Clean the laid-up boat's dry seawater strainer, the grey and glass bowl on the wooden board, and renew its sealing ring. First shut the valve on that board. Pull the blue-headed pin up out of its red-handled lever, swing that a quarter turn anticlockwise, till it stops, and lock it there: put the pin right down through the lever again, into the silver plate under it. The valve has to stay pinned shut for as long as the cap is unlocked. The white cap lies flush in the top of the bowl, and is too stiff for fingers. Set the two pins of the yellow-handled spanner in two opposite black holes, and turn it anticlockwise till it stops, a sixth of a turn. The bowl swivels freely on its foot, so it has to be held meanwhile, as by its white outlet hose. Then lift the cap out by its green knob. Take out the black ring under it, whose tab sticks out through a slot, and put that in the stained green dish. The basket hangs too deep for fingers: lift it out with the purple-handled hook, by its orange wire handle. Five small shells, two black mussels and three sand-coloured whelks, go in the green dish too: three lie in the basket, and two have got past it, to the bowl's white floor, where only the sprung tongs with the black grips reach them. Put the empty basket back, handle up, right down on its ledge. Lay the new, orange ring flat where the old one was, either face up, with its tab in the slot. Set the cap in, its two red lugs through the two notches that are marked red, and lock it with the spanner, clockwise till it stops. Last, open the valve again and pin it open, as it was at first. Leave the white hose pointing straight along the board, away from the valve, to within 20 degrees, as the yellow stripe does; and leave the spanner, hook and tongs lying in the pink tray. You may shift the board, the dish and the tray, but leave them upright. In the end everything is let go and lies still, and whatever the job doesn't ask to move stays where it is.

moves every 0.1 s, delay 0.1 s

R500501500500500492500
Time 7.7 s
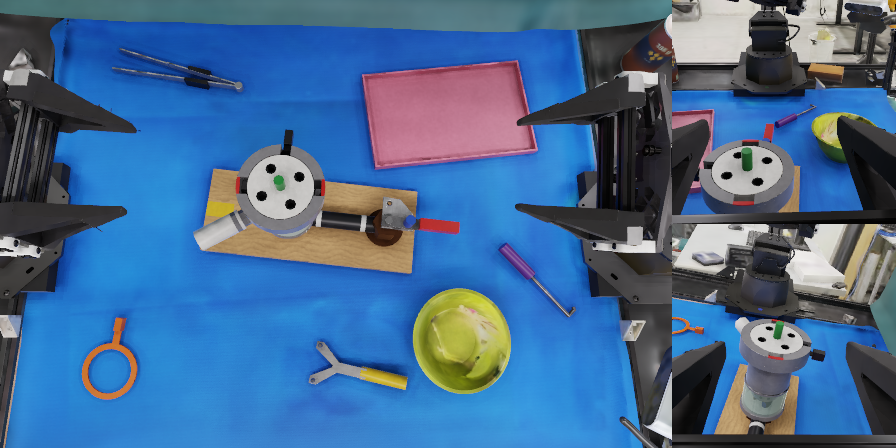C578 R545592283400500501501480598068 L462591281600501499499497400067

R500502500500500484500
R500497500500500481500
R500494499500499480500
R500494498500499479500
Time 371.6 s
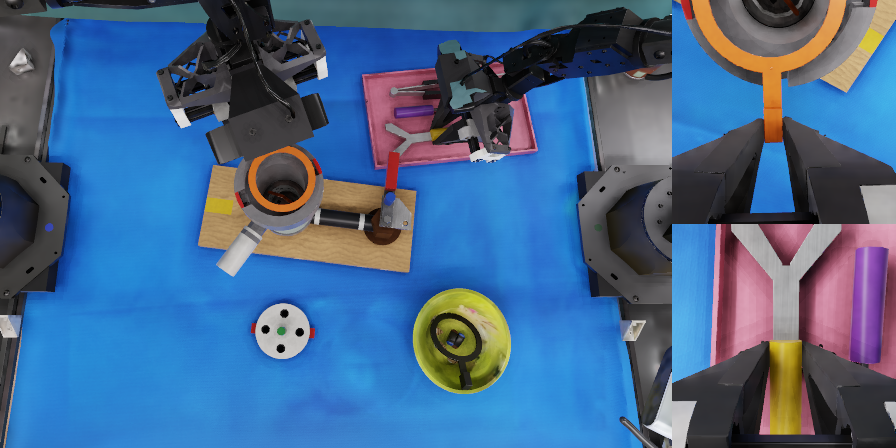C578 R545665320452587491483501598016 L484619304505599488407500462008

L498509496
L498508497
L498508496
L498507497
L499506498
L500505498
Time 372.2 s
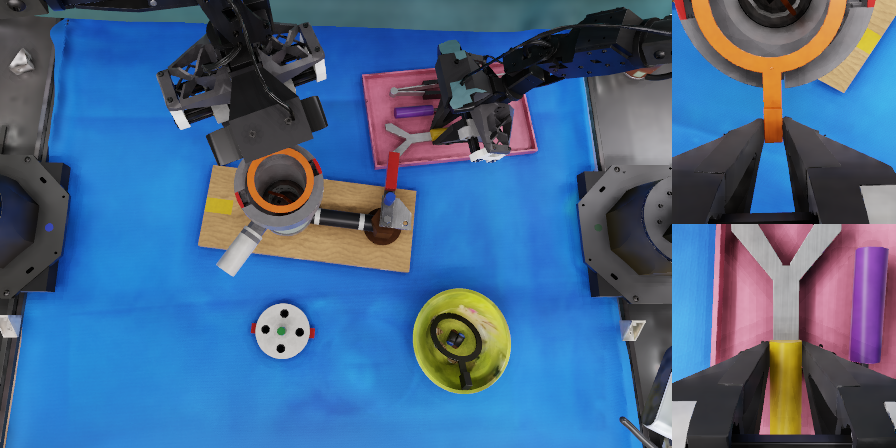C578 R545665320452587491483501598016 L484620304504599488408499462008

L501503498
L500501498
hold
hold
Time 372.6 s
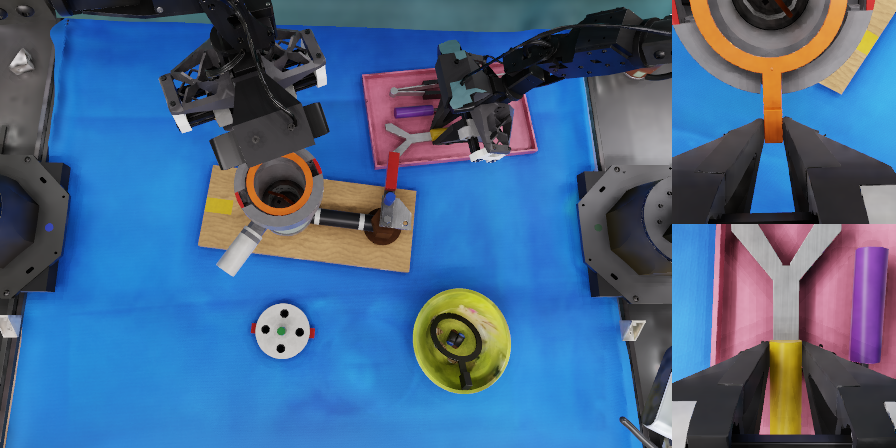C578 R545665320452587491483501598016 L483622303502599488407498463008

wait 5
L502501500503502501493
L503502499506504502493
L502502500505504501493
L502500501503503500493
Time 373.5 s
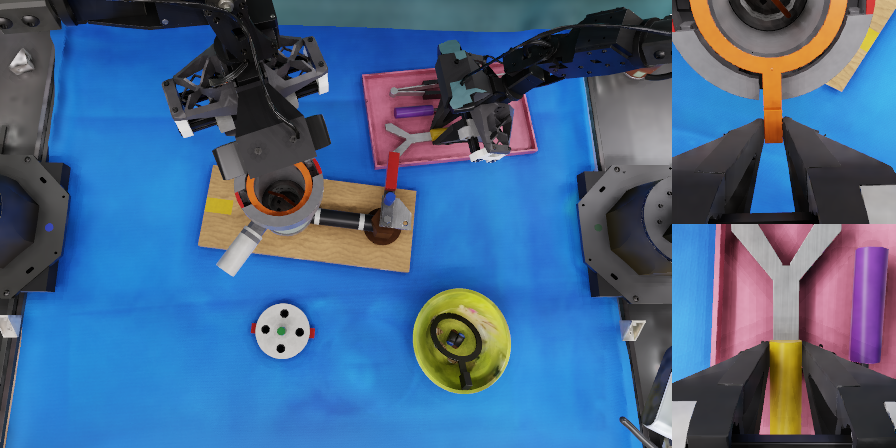C578 R545665320452587491483501598016 L484623302501600491406497465008

L501501503
L500503504
L500506503
L499507504
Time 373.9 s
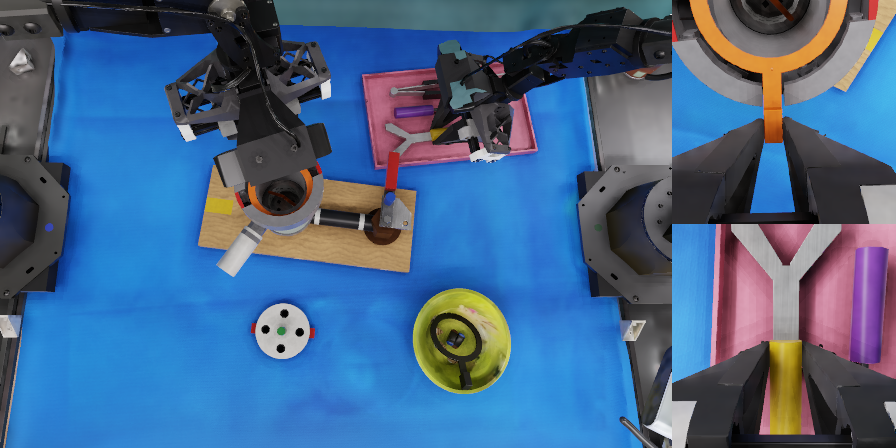C578 R545665320452587491483501598016 L484623302501600492406498465008

L498508505
L498508506
L498509506
L498510506
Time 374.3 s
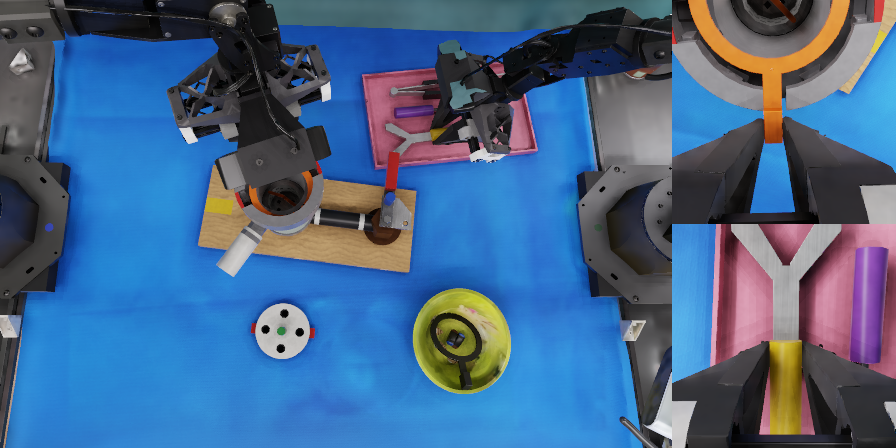C578 R545665320452587491483501598016 L484624302502600492406499466008

L497510506
L497511507
L497510507
L497507507
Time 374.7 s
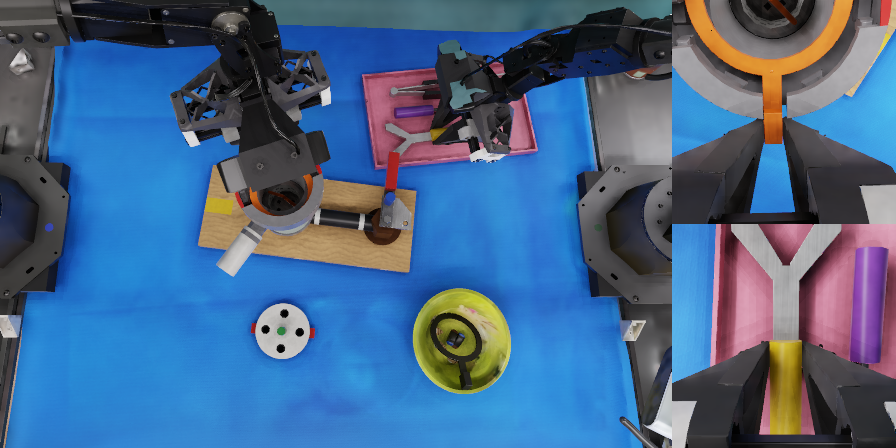C578 R545665320452587491483501598016 L485627302502600492406499466008

L497505506
L497505506
L497505506
L497506507
L497505505
L497505505
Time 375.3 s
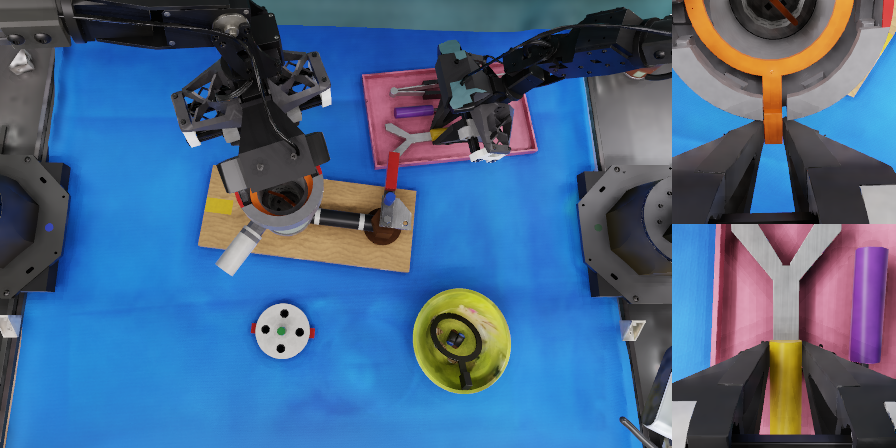C578 R545665320452587491483501598016 L485627302502600492406500467008

L496505506
L496505506
L497505505
L497505505
L497505505
L496505506
L497505505
L497505505
L497505505
L496505506
L498503507500499501493
L499501509
L499497509501499500493
L500492509
L500488509
L501484508
L499482506501499500493
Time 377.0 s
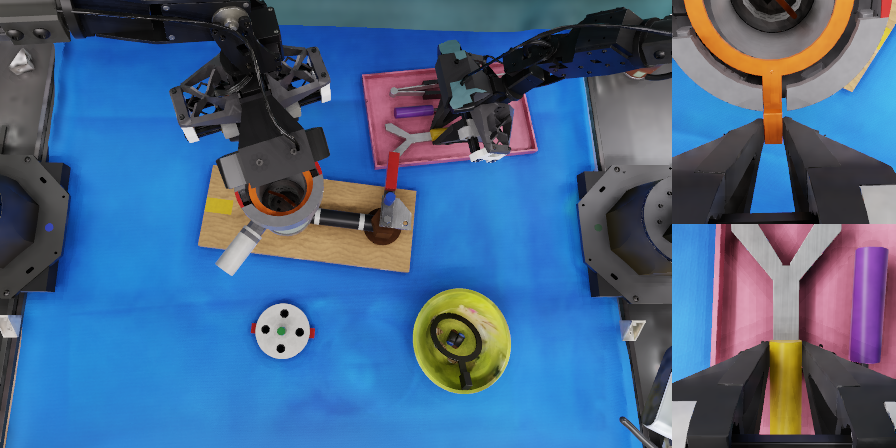C578 R545665320452587491483501598016 L484626303501600493406499467008

L497481505500499501493
L498484504
L500488504
L501492504
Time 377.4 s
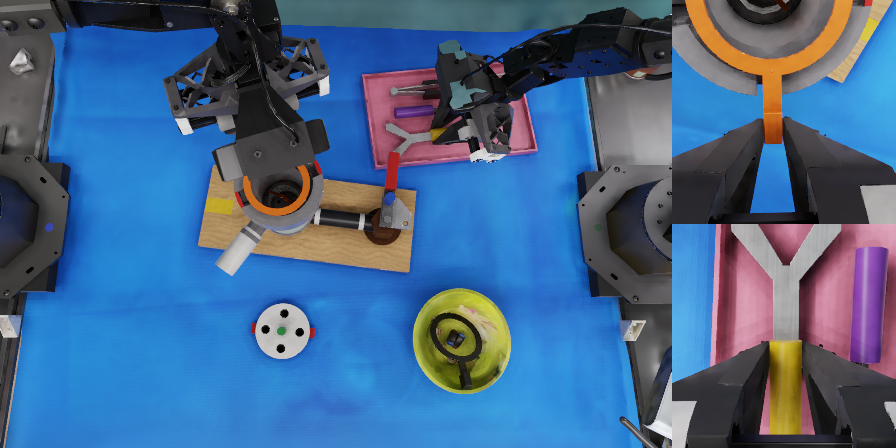C578 R545665320452587491483501598016 L483623303499600492406496467008

L501492504
L501492504
L501492504
L500494504
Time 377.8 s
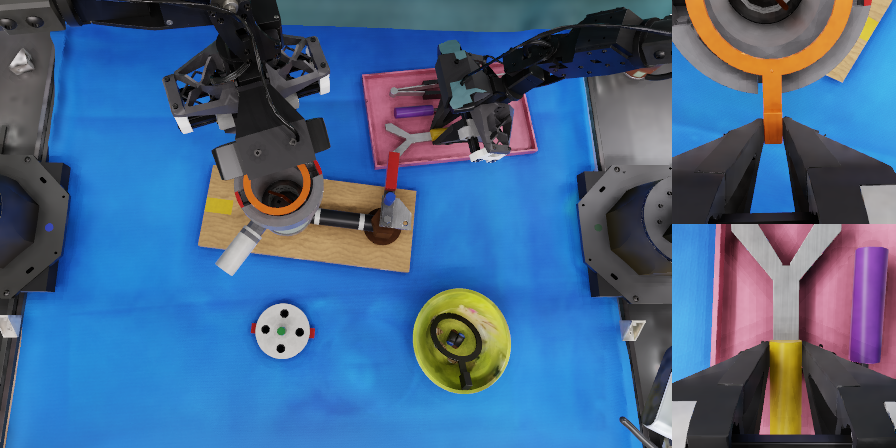C578 R545665320452587491483501598016 L484622304499600492406497467008

L500495503
L500496501
L500497500
hold
